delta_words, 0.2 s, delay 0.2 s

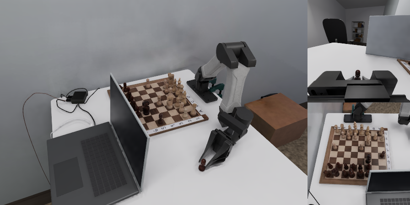R 175 620 443, -78 5 -62, -62 -5 78, 27. Camera 644, 0 62 78, 100 0 0

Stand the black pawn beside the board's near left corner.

R right 20 up 46 away 15 tipaway 3 ccw 1 tipright 5 open 1
